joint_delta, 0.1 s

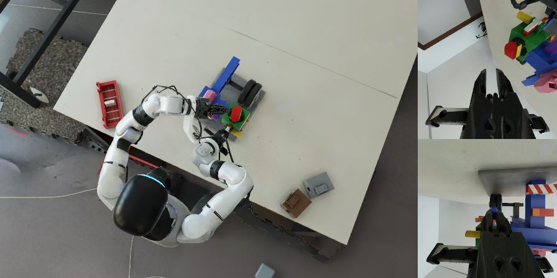R joints -90 -37 113 -14 -54 39 73, 358 -89 93, 78 -22 -59, 27 96 1, 10. L joints -82 27 -31 27 34 -41 -50, 374 -68 279, 43 -80 -41, 19 52 -83, 20. Camera 27 -169 1398, 21 9 -97, 41 -91 0

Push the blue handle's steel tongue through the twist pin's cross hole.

R497455523465471479453490 L500500500500500500500501
